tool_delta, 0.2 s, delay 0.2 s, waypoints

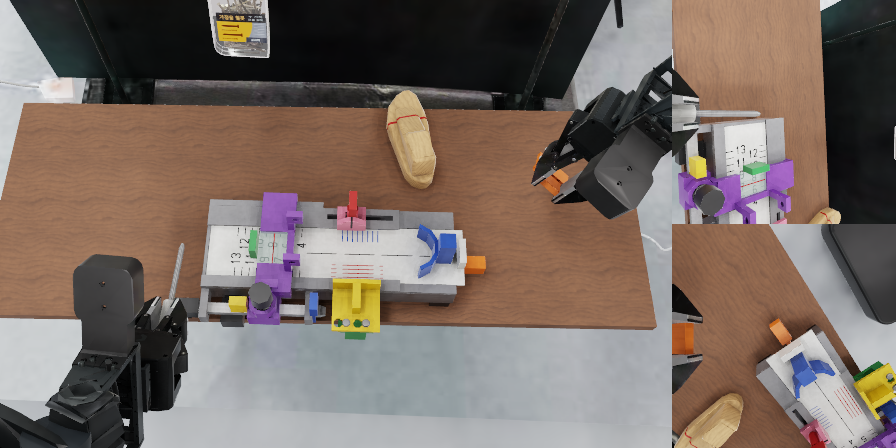R 240 707 384, -37 93 2, -75 -31 58, 24. L -175 720 234, 7 69 72, 100 0 -10, 14. Camera 936, 0 91 42, 100 0 0

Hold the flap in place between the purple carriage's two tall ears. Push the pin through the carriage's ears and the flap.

R521514498495510513476 L492550491500499501486
